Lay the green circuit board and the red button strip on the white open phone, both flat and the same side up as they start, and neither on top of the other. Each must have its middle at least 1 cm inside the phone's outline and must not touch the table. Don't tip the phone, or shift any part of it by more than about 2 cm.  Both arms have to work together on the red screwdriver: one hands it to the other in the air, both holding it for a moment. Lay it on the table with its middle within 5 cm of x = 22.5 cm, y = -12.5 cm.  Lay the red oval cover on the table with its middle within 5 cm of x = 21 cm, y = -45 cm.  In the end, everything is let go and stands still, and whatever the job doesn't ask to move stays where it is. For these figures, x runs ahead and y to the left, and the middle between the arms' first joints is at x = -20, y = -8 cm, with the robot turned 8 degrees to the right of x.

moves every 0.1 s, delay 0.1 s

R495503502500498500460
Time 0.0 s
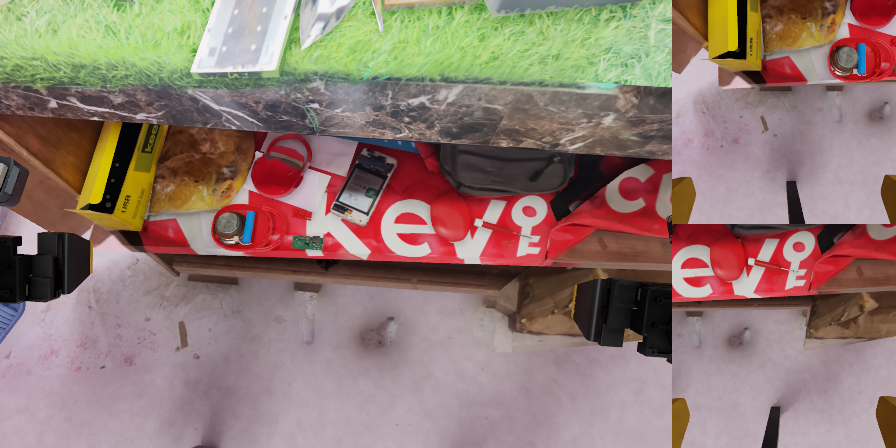C569 R582618274505589545599500487093 L419613289508589545599497489093

R491507504501496501460
R480515508502492501460
R470521512504488502472
R472513510506489502482
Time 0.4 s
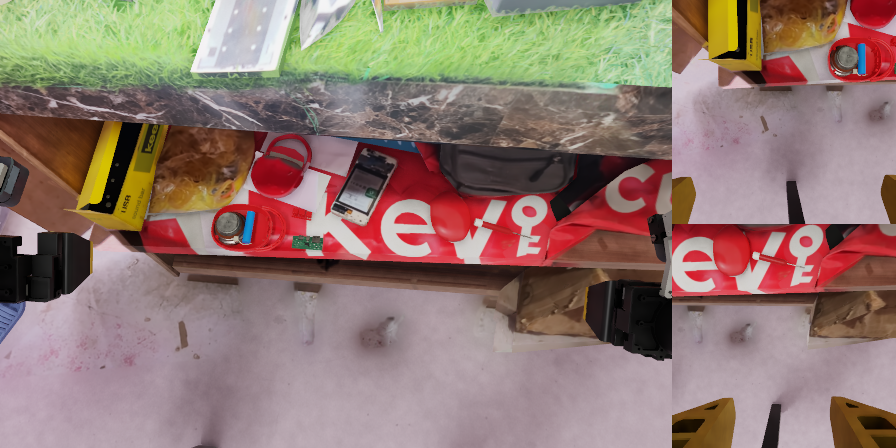C569 R579623276503590543600501492038 L419613289508589545599497489093

R471509512508488502495
R469508515510487503500
R462514516509485504500
R470510513508488504500
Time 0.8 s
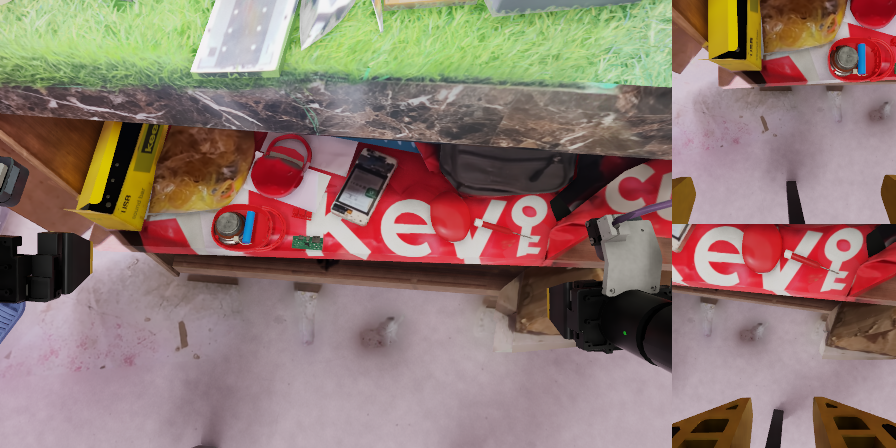C569 R569630279496590544600503504027 L419613289508589545599497489093

R471509515509488503500
R469509516510487504500
R463513516510485504500
R461514516510484504500
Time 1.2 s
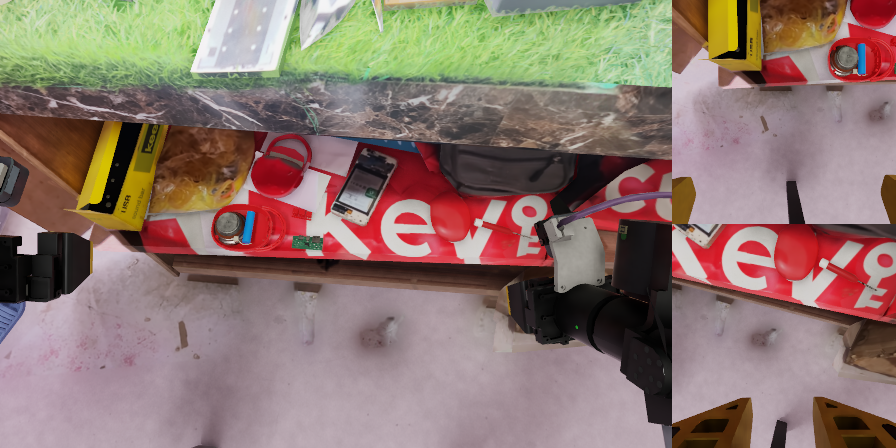C569 R560637283488588546599505516027 L419613289508589545599497489093

R461513518510483504500
R460513519510483505500
R469509517509486504500
R468513518507486504500
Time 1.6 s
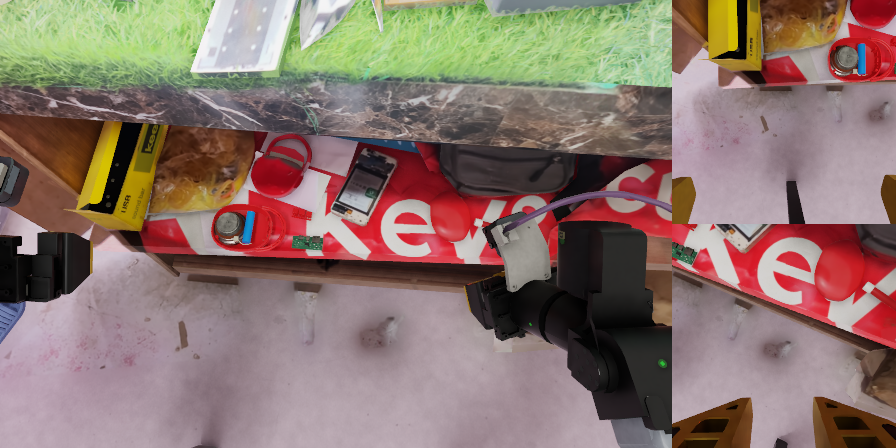C569 R549643286478585548595507531027 L419613289508589545599497489093

R466516519507485504500
R462519520507484504500
R460520521507483505500
R460518524507482505500
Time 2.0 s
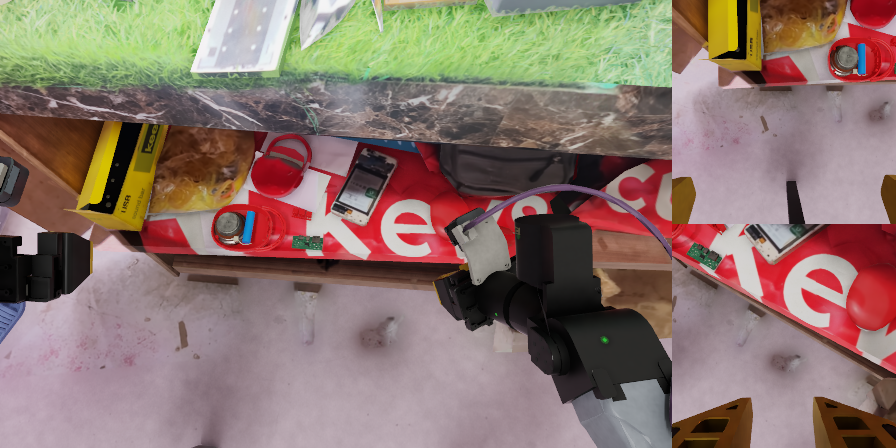C569 R540650291470583547590507543027 L419613289508589545599497489093

R459518526508481505500
R467512520507485504500
R467511519507485505500
R465511520508484505500
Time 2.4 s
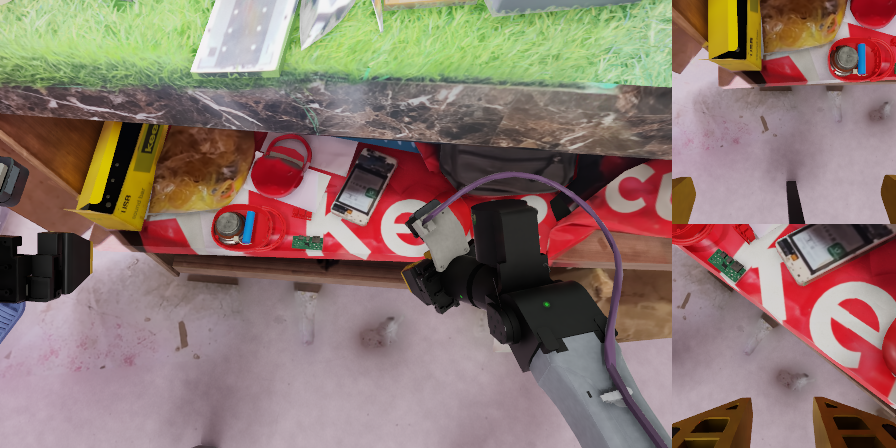C569 R530656298462581545583508556027 L419613289508589545599497489093

R462515522507482505500
R458516524507481505500
R457512526509481506500
R455506530511481507500
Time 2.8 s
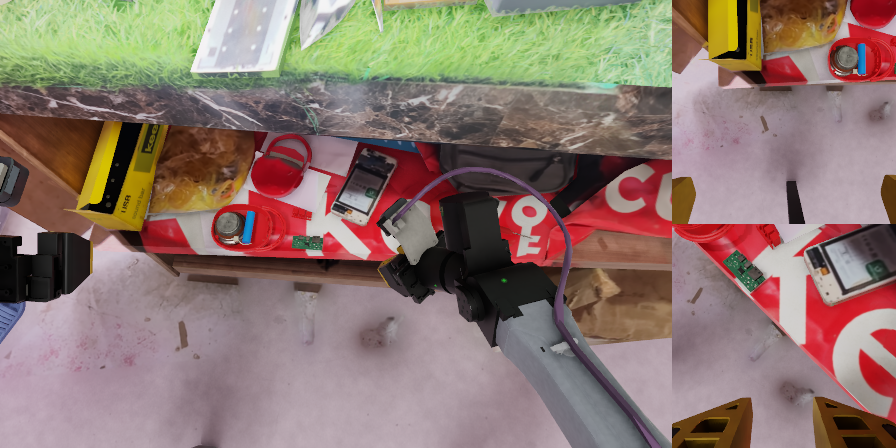C569 R521666303454580539574509567027 L419613289508589545599497489093

R464499525510484507500
R464500524510484506500
R462502524509483506500
R458507525509482506500
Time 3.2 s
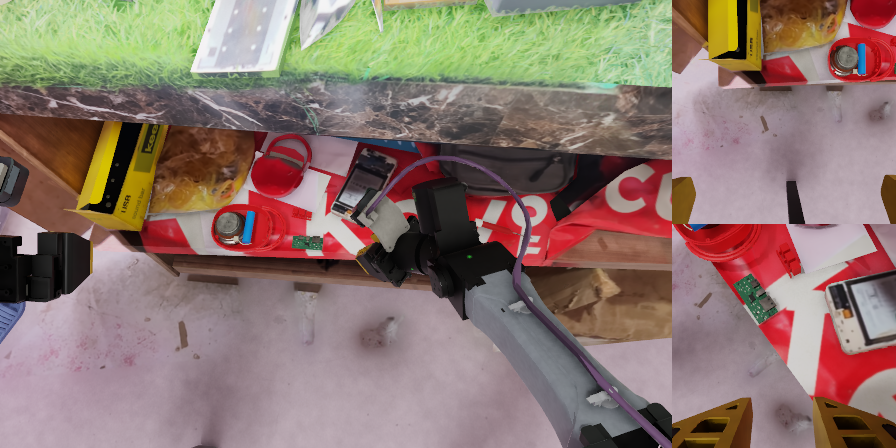C569 R511670310447576537564508577027 L419613289508589545599497489093

R457511524508480506500
R458511524507480506500
R459509524507481507500
R466504518507484506500
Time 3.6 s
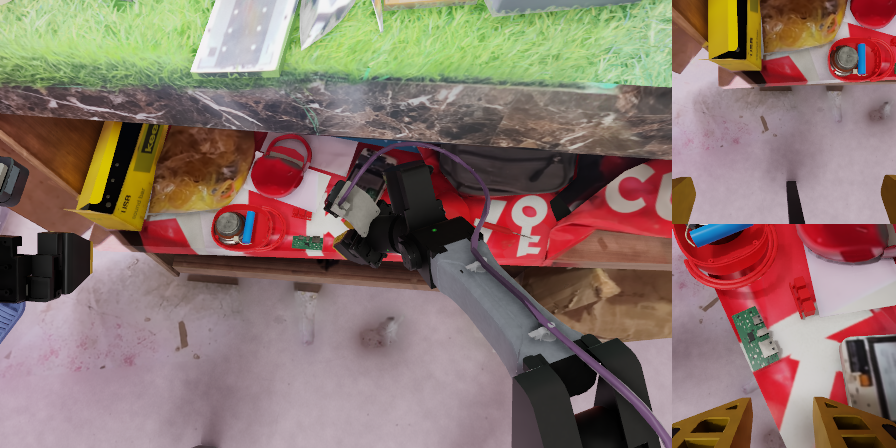C569 R501676318439573531551506586027 L419613289508589545599497489093

R471502514506485506500
R475500513505486505500
R478500514504487505500
R481502509502488504500
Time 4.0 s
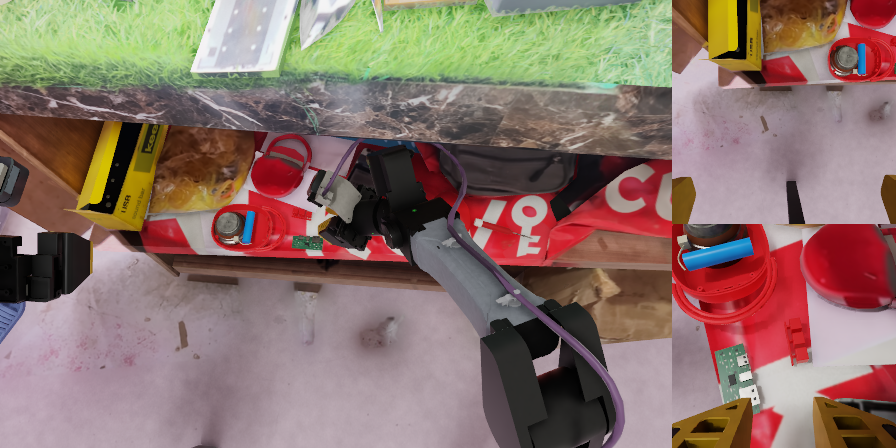C569 R494678325434569529541501591027 L419613289508589545599497489093

R484505502499489503500
R487506498498491502500
R489505497497492502500
R490505498497493502500
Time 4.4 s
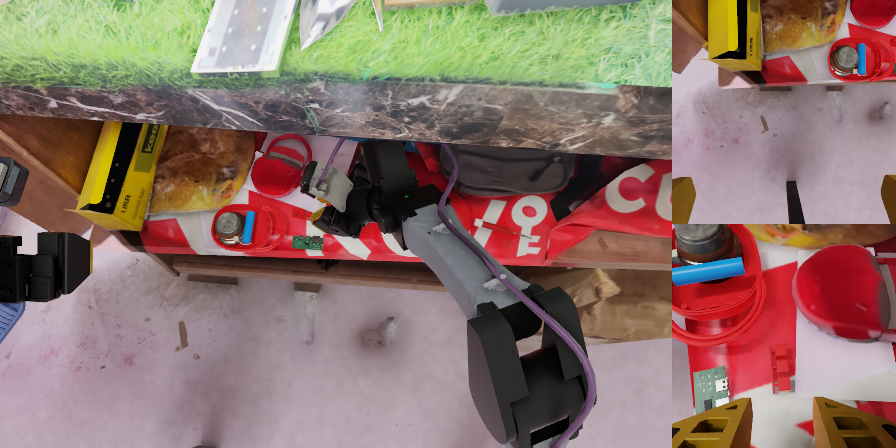C569 R490678329431567527535498594027 L419613289508589545599497489093

R490504500497493502500
R491504500497493502500
R492505498497493501500
R494505495497494501500
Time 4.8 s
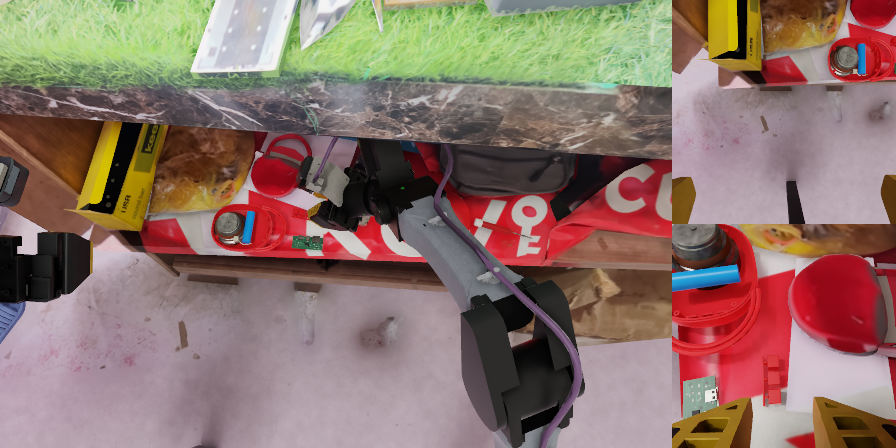C569 R489678331429566525532497595027 L419613289508589545599497489093

R496505493496495501500
R496505492496496501500
R496505493496496502500
R496505494496497502500
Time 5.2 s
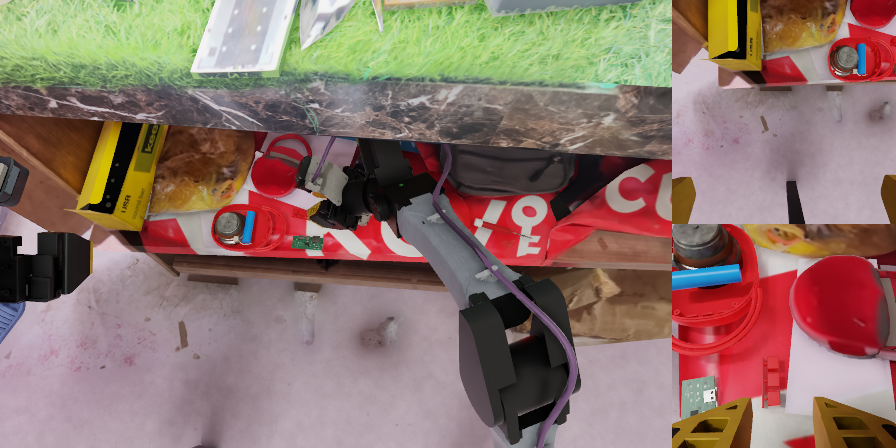C569 R488678331429566524530498595027 L419613289508589545599497489093

R496504495497497501500
R498502496498498501500
R498500498
R498499499
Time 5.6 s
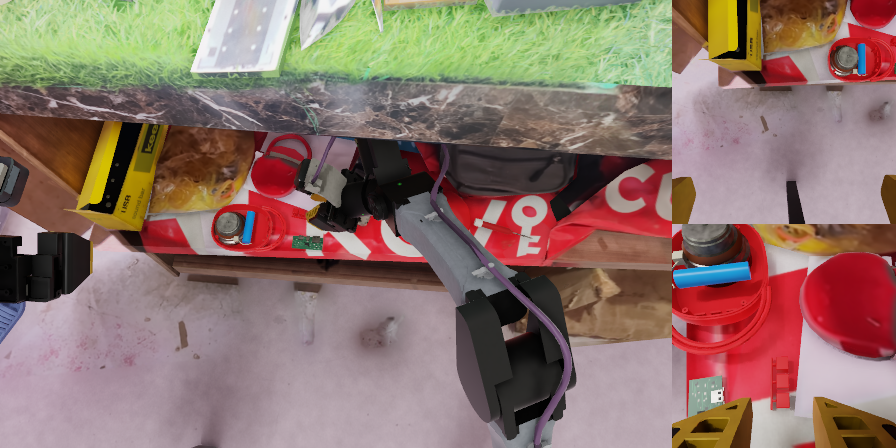C569 R488679330428566520528501596027 L419613289508589545599497489093

hold
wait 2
R496503501
R493506501
R488515502
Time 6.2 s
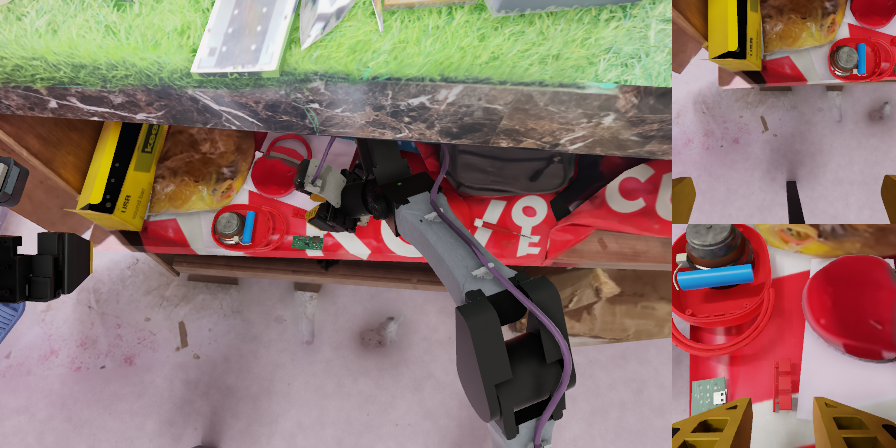C569 R487679329427566520527501596027 L419613289508589545599497489093

R484521504
R485523506
R489521508
R495513510503503501500
